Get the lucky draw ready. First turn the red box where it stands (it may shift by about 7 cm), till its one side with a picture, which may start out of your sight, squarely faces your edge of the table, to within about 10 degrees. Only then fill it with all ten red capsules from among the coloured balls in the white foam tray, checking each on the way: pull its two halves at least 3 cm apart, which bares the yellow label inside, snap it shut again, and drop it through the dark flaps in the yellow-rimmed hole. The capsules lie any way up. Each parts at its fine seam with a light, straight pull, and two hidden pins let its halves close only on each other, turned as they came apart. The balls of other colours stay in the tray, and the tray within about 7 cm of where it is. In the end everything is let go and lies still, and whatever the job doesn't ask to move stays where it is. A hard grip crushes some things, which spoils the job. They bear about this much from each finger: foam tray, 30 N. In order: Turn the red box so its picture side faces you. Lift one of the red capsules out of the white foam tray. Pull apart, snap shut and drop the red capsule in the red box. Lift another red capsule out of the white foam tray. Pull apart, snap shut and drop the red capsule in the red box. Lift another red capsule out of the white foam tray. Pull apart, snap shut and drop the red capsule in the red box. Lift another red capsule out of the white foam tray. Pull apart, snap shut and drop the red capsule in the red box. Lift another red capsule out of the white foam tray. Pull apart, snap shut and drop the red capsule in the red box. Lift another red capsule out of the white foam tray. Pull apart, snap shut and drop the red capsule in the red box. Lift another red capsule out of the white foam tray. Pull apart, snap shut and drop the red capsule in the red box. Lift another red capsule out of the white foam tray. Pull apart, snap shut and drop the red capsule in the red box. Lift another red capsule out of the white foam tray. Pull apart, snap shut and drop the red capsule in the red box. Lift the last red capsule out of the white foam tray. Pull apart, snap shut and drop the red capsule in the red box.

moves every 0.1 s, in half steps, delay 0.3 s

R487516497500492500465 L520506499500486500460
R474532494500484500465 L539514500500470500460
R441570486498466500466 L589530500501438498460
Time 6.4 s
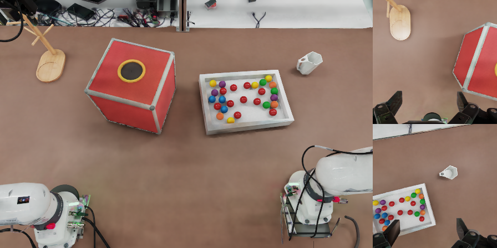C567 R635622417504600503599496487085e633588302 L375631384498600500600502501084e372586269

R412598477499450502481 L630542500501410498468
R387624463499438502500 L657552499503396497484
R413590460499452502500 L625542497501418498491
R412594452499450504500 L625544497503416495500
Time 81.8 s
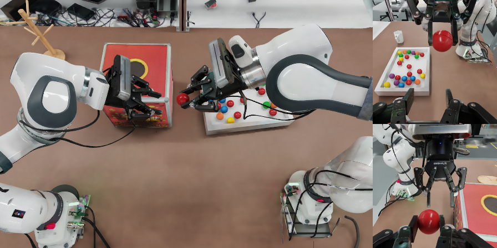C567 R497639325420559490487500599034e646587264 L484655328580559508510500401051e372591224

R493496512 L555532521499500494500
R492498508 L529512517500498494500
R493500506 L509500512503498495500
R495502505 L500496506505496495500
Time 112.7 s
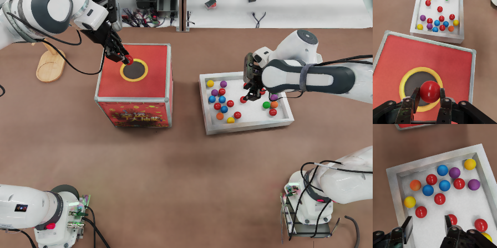C567 R569714375479598501514502599051e628585285 L447665381541591499518490402032e378586271

R504572532501496487500 L520546497509508504490
R497538521503494495500 L521526495506506500490
R498514517503494497500 L519512495504506499490
R500500515505494497500 L519504495504504499490
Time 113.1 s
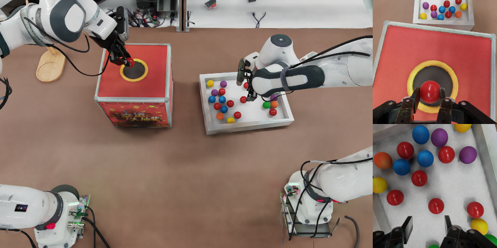C567 R576732383498600498518502598051e621589303 L446675385534594502513497401032e379588276

R500496515505494497500 L520502497
R501496512505494497500 L520502497
R501496512505494497500 L520502497
R500498508503494497500 L517502496
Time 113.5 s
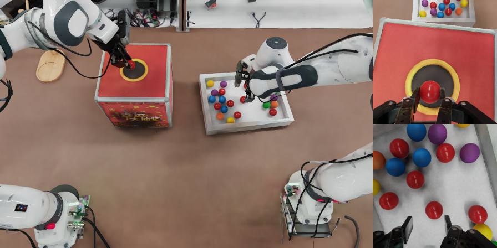C567 R576736384498600498519503598051e619591308 L446677385534594502512498401032e379588276

R501498506 L512502497
L506502499
hold
hold
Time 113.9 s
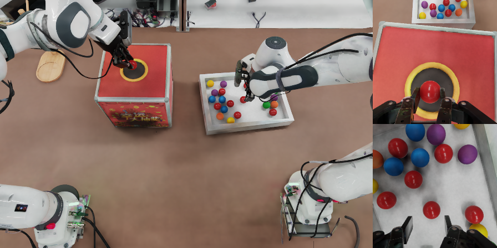C567 R576735385500600499517501599051e619591308 L448677385534594503511500401032e379588276

hold
hold
R500510500 L500498500500500500519
R500520500 L500498500500500500519
R498536500 L500498500500500500519
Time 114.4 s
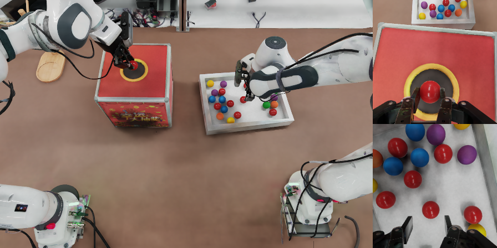C567 R576735385500600500516500599051e619591308 L449677385534594503510500401032e380588276

R498552500 L500498500500500500513
R498560499
R498562499
R498550499
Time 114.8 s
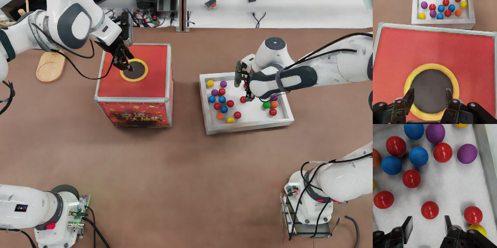C567 R576737385500600500516500599051e619592309 L449677385534594503510500401051e380588276

R496536499
R496520501
R495508503
R497502503
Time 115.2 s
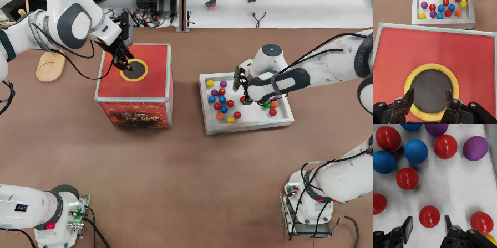C567 R577745385500600499515501599051e616594315 L449677385534594503510500401051e380588276

R496502501
hold
hold
hold
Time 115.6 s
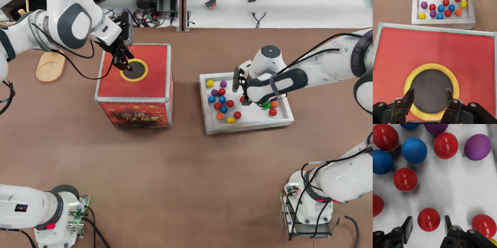C567 R576747385500600499515501599051e616595316 L449677385534594503510500401051e380588276

hold
hold
R500502500500500500460
R500500502500500500460
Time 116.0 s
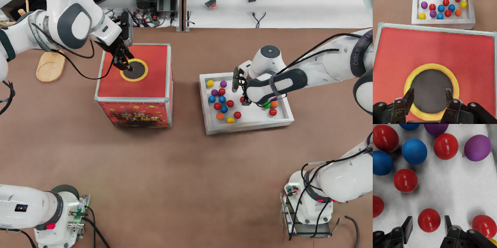C567 R576747385500600500516500599051e616595316 L449677385534594503510500401051e380588276

R500498500500500500460
R500498500500500500466
R500498500500500500466
R500498500500500500466
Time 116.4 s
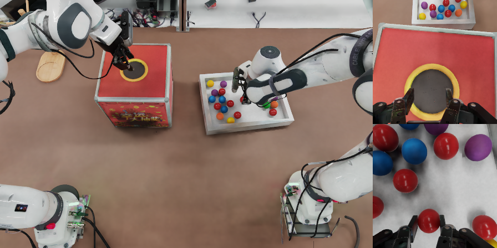C567 R576747385500600500516500599035e615595316 L449677385534594504510500401051e380588276

R500482500 L500486498
R500466500 L500472498
R497426497 L500442494
R495388489499500502490 L501416487498500499500
R476354469499498511490 L504408468498500492500
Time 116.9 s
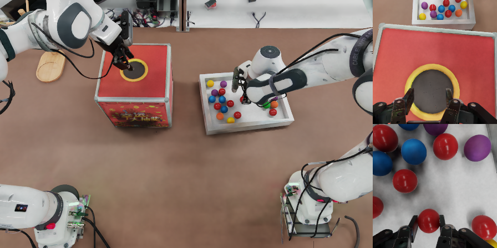C567 R576747386500600500516500599034e616595316 L449676385534594504510500401051e380588276

R453336446499496519490 L508412450499498488500
R425334418499490529490 L518434423499496480500
R412342397501486535490 L522454401499496473500
R406352383500484539490 L525472386499498471500
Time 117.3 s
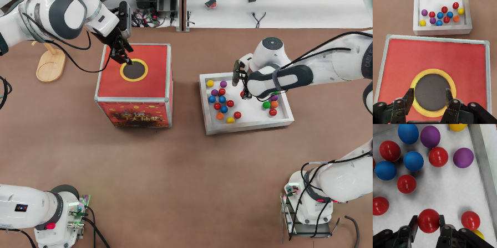C567 R573735387498600501517500599034e618592309 L451666384536593504508501400051e379587273

R405358380500484539490 L525480380501498471500
R406362382500484541490 L526482382505498470500
R407362385502484541490 L527480386507496469500
R405364388503484543490 L523482389507496469500
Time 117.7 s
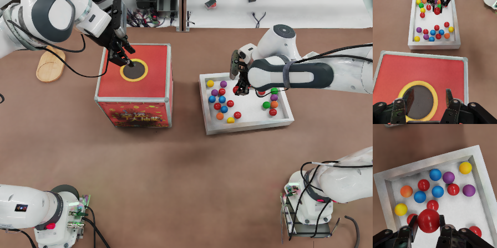C567 R557712378481598501513502599034e624586291 L456657373548588503509499400051e378585261

R405364388503484543490 L520480394505496472500
R406364390503484543490 L517482403505496472500
R404364390503484543490 L515484414506496474500
R404364392503484543490 L515486420504496474500
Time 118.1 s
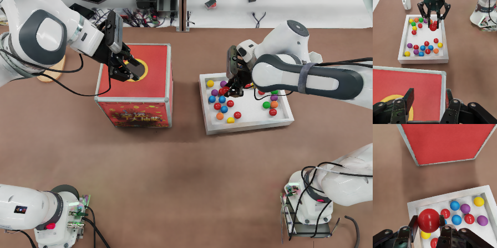C567 R540692364461592500508503600034e631585276 L462653357560580504508499400051e375586246

R403364395503484543490 L514486424504496476500
R398362400503484543490 L514484426504496476500
R395360405505484544490 L514484426504496476500
R395362411505486544490 L517486428504496476500
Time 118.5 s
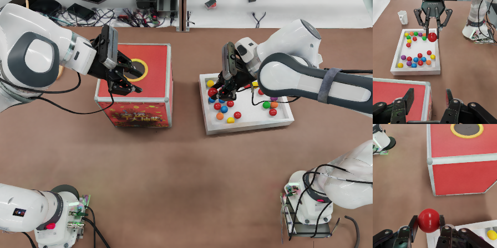C567 R523672350443582498502504600034e639586267 L466650345569572505508499400051e372588234

R395364413505488544490 L519488429502496477500
R416388429505490536490 L537508443503496481500
R434408443505490530490 L557526457502496483500
R463442466505492519490 L587558478501496489500
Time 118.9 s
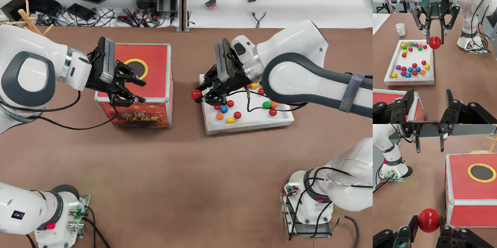C567 R507652336428569494495503600034e643586264 L470648335577564506508499400051e368591226

R481464482505496513490 L612584494500496494500
R492482494504498509490 L628600509
R495488495504498509490 L637606521
R497490495504496507490 L620588525
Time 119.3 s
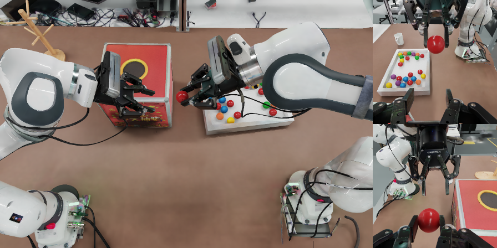C567 R497640328421560492491502600034e644587265 L479650328581557508509501400051e366591224

R497490495504496507490 L600566528
R499492496503498505490 L566540524
R501494498 L540518519
R502496500 L521506511
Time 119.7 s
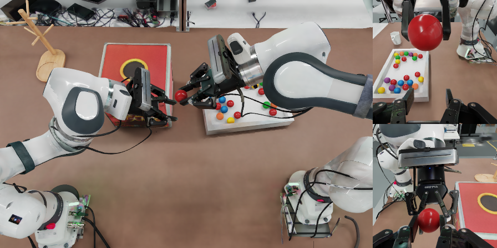C567 R497639328419559492491501600034e644587265 L495664328581558508509502400051e373587237

R504498501 L511500503
R506500500 L509500502
R507500502 L506502500
R506500500 L506502500
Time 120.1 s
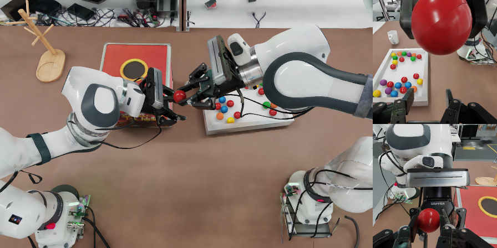C567 R496638327418557491490500599034e644587264 L500668330581558507508500400051e377586246

R506500500 L504504501
R506502499 L502504501
R503504497 L500506502
R503504497 L500504502
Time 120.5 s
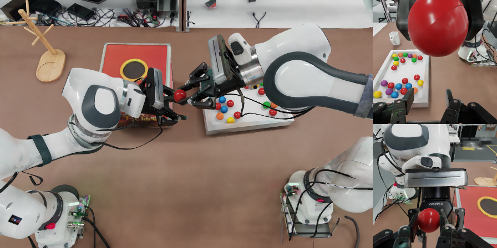C567 R496638327418557492490500600034e644587264 L501667330582557508510500400051e377586246

R503504497
hold
hold
hold
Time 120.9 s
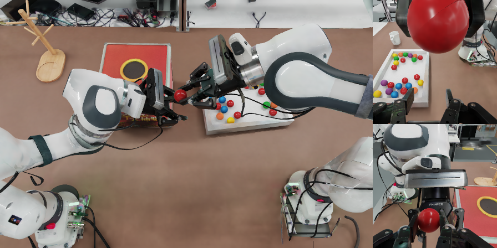C567 R496638327418557492490500600034e645587264 L501668330582557508510500400051e377586246

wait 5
R500500500487510499490 L491492498499500496500
R500500500477520500490 L484484496498498490500
R500500498450542496490 L464464489497498478500
R500500498429562495490 L443446479494498468500
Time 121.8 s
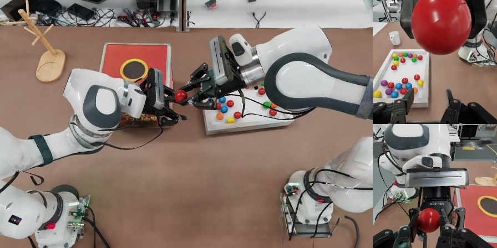C567 R497638327418557492490500600034e645587263 L501668330582557508510500400051e377585246

R500500498412578496490 L424428470494500460500
R500500500404586496490 L412414461494498454500
R500500500400592495490 L414406456494498452500
R501498504397594493490 L422404454494498452500
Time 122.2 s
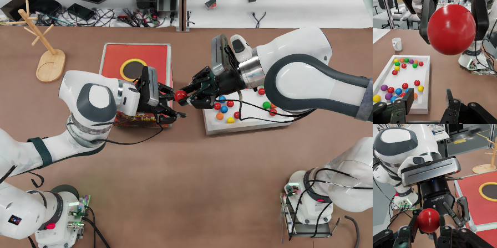C567 R496638327418556493510526596034e644587262 L500664332587548508512496401051e376586245

R501498506402590494490 L437406456494498452500
R502498508427568496490 L456432464495500466500
R502496510426570494490 L465434468495500466500
R502496510431566495490 L485440473495500466500
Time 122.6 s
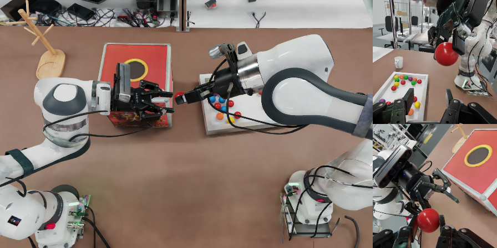C567 R496639325418558500547567558034e643588256 L491652330596527509513489401051e368587235

R500496508430566493490 L503438479495500464500
R499492504449548494490 L520454481497502474500
R497488505466532496490 L531468484498502482500
R495484505481518499490 L538484488499504490500
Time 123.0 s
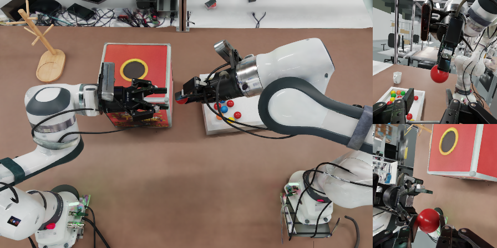C567 R496639326420560505560579508034e641590252 L488643329599510511512485402051e365589231

R495484505491510498490 L546492493499504494500
R495484503496504499490 L543496497
R492484502 L535498499
R492484502 L523500500
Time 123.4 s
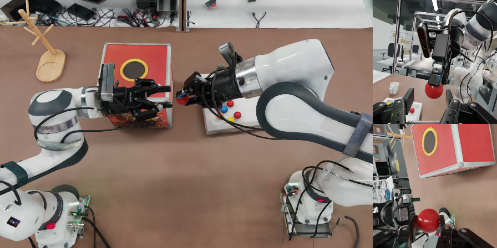C567 R497640326422562506561578484034e640591249 L492638327599501512512483402051e365589231

R492484502 L515500500
R495486503 L508500498
R495492503 L505498497
R497496503 L503498497
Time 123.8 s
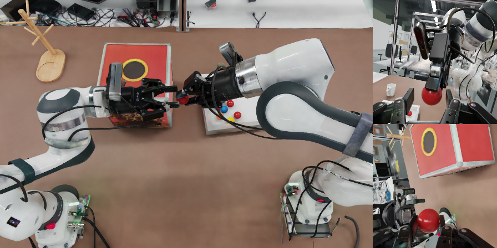C567 R497640326422562506561578483034e640591249 L496638327599500510510482402051e367588235

L503498495
R499502502 L503498497
R499504502
R499504502
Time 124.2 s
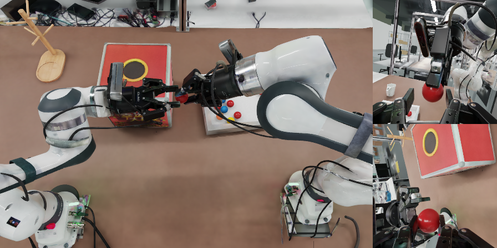C567 R496638326422563507561577482034e639591249 L497638327599500510510482402051e367587235

R499504502
R499504502
R498504500
hold
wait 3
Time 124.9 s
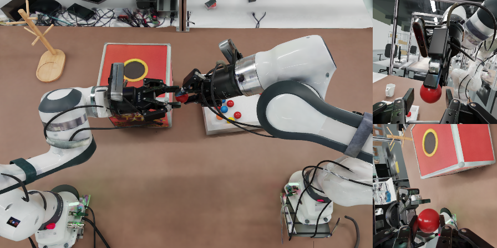C567 R496638326422563507561577482034e639590249 L497638327600500510510482402051e367587235

hold
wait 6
L500500500500500500460
L500500500500500500460
L500500500500500500460
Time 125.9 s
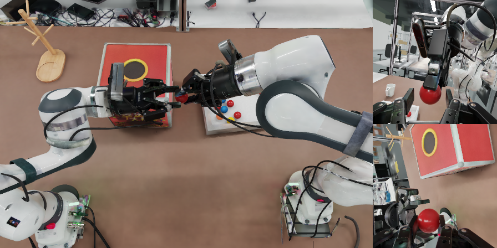C567 R496638326423563507561577482034e639590249 L497638327599500510510482402051e367587235

L500500500500500500466
L498502500500500500466
L498502500500500500466
R498500500500500500518 L500502500
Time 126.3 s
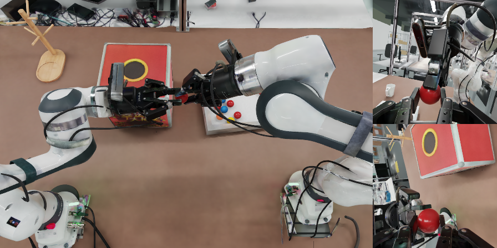C567 R496638327422563507561577482034e639590250 L497638327600500510510482402034e367587235

R498500500500500500518 L500502500
R498500500500500500518 L498502500
R498500500500500500513 L500502500
hold
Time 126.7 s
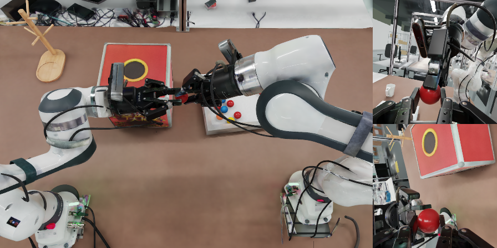C567 R496638326422563507561577482037e639590250 L497638327600500510510482402034e367587235

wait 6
R509492502501500504500
R515488500500500508500
R529482499500496523500
R542476495497492536500
R552488495496488550500
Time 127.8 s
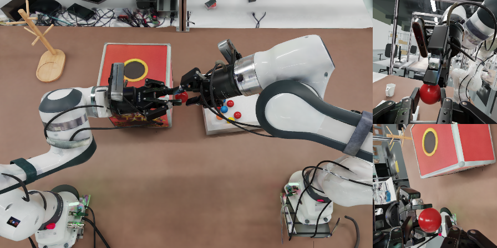C567 R496638327422563506561577482052e640590250 L497638327599500510510482402034e367587235

R558498493497486561500
R549508492496486567500
R538514486497486569500
R520512482497486563500
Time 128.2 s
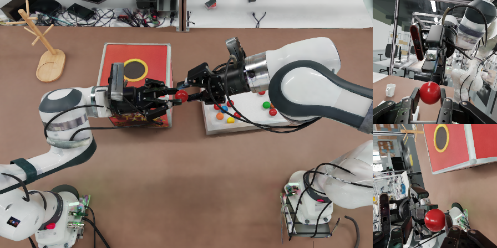C567 R498635329412547501546587483052e644589253 L497638327599500510510482402034e367587235

R504508484498488556500
R486506487498492540500
R474504488498494525500
R473500490497498513500
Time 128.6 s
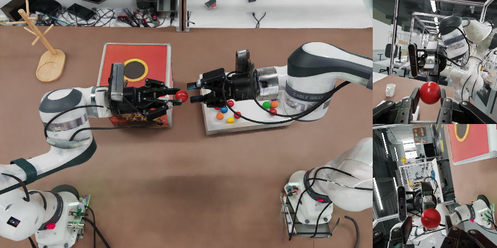C567 R502637329401514493515597484052e649589259 L497638327599500510510482402034e367587235

R475492492498498509500
R483486492500500506500
R488484493500500506500
R494486493500500506500
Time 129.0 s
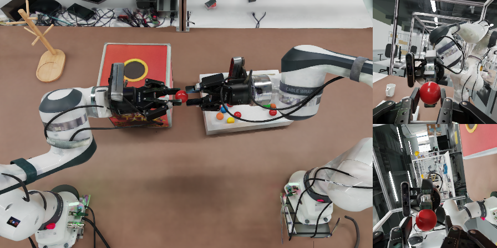C567 R499640328401503490504598483052e645587263 L497638327599500510510482402034e367587235

R496488493
R496490493
R496490493
R496492493
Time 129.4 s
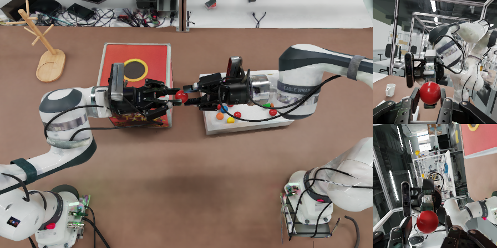C567 R498639328401502490504598483052e644587264 L497638327599500510510482402034e367587235

R499496494
R499500496
hold
hold
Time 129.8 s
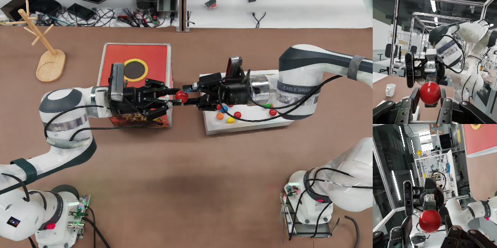C567 R497638327401500490502599483052e644587264 L497638327599500510510482402034e367587235

hold
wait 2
R502502500500502500460
R502502501500502500460
R504502501500500500460
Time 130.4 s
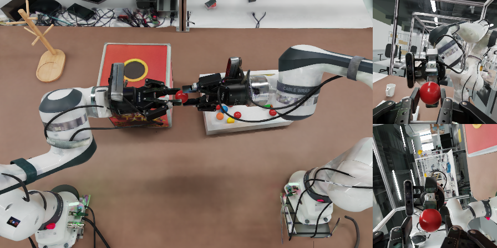C567 R497637327401500490501599483052e644587264 L497638327599500510510482402034e367587235

R504500501500500500464
R502498501500500500466
R502498501500500500466
R502498501500500500466
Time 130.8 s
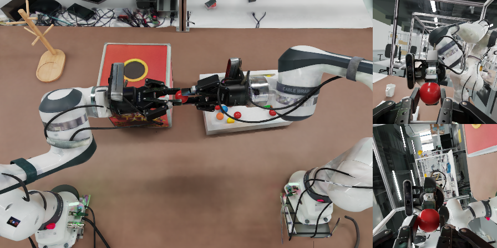C567 R497638327400500490501598483034e644587264 L497638327599500510510482402034e367587235

R502498501
R502498501
R502498501
R502498501
R502498501
R502498501
R502498501
R502498501
R509500504501504498490 L492500502500496502490
R514502507501506496490 L485502506499494504490
R521502511500510494490 L479504507500490506490
R526504514500514492490 L472504511500486508490
R531504517502516491490 L466504513498484509490
R535498516500516492490 L461498510498484509490
R535494510499514494490 L462494505498486507490
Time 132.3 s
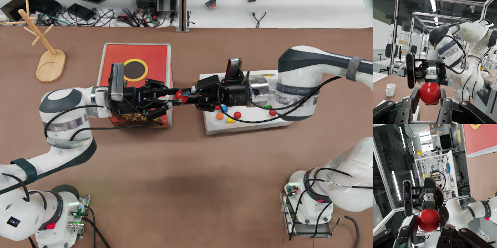C567 R497639327400501491502599483034e644587264 L497639327599501511511482402034e367588235

R532496502497510495490 L466490503497488505490
R526500497497508497490 L469490500497490503490
R524502498495506497490 L471490501499492502490
R522502498495506497490 L473492501498492500490
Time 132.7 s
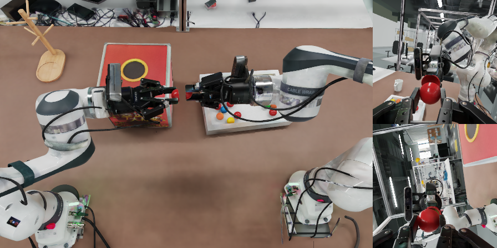C567 R501639331400504497505599485034e646587262 L494640330599505516517483403034e366588233

R520502499495506497490 L472492503498492500490
R518500498495504497490 L476490504496494501490
R515498494 L480488503496494501490
R513498493 L482486502498494500490
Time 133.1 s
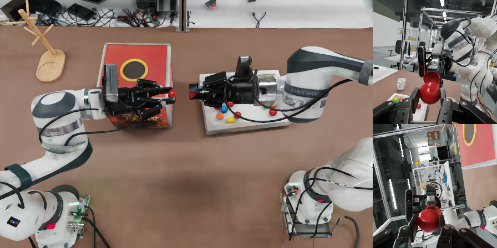C567 R503639332400505499505599485034e648588260 L492641330598506518519484403034e365589231

R510498491 L484486502
R510498491 L484486500
R510498491 L485486500
R510498491 L487488499
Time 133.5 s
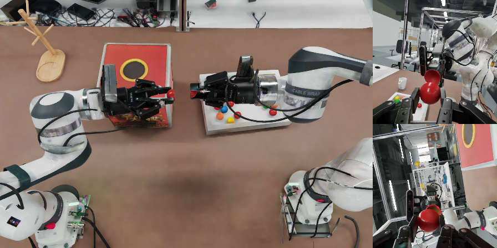C567 R504640332400505500505599485034e648588260 L491641330598506519520484403034e365589230

R506500490 L491492496
R504500491 L495496497
R500502494
R497502497
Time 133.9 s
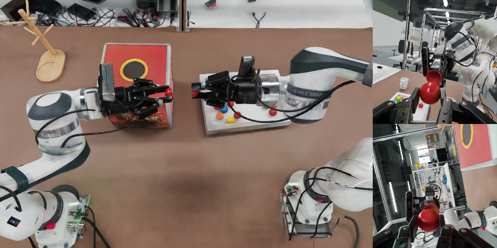C567 R505639332400506501505598483034e649589259 L489640330598506521521483404034e364590228

R496504499 L504504501
R496504499 L504504501
R496502501 L504504501
R496502501 L504504501
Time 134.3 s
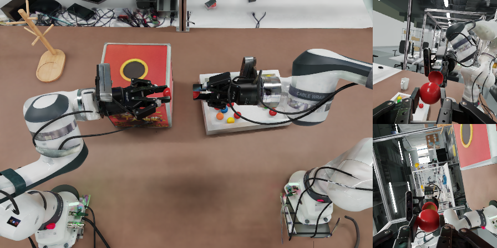C567 R505639331400506501506598483034e650589257 L488639330598506521522483404034e363591227

R496502501 L504504501
R496502501 L505504503
R496502501 L503504503
R496502501 L503502503
R496502501 L503502503
R497502503 L503502503
R485498491499492504490 L516498496499508496490
R475492482498486509490 L530494486499516490490
R463490476499482513490 L541490483499520488490
R456490480499480513490 L548488488501520487490
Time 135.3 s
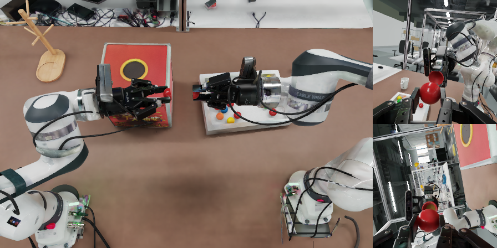C567 R505639331400506501506598483034e650589258 L488639330598506521522483404034e364590227

R461492493501486510490 L541488500501514489490
R466494505502492508490 L533490506504508493490
R476494510503496505490 L523490509505504495490
R482492511505498505490 L516490506505502495490
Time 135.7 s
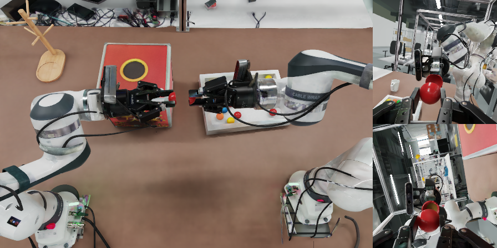C567 R502638326400502492504598481034e649588259 L493639326599503513513481403034e365589230

R488490509506500507490 L511488503505502495490
R490490509506500507490 L509490502505502495490
R492492510506500507490 L508490500505502495490
R492492510506500507490 L508490500505502495490
